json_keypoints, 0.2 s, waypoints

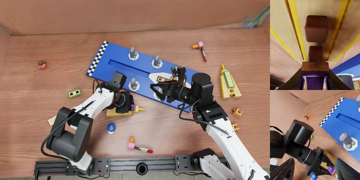R 297 -63 256, 50 79 -37, 43 -59 -68, 57. L 267 40 54, -8 -49 -87, 99 -12 -2, 31. Camera 32 32 909, 36 -1 -93, -4 -100 0
{"right": {"points": [237.0, -157.2, 299.8, 279.9, -40.0, 281.9, 313.5, -85.9, 229.4]}, "left": {"points": [277.1, 97.9, 158.2, 292.6, 36.6, 53.1, 242.2, 42.8, 54.4]}}

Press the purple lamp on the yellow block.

{"right": {"points": [237.0, -157.3, 299.7, 279.9, -40.1, 281.8, 313.6, -85.9, 229.4]}, "left": {"points": [270.8, 104.0, 129.0, 277.5, 54.8, 18.1, 240.3, 58.3, 20.7]}}
